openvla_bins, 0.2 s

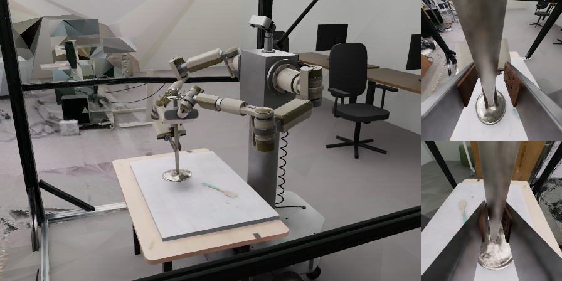R -161 34 1879, 37 74 -56, -91 15 -40, 18. L -164 -82 1850, -22 18 96, 97 -8 24, 38. Camera 880, 0 -94 -34

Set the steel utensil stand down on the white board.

128 128 128 128 128 128 37 128 127 128 129 128 128 117
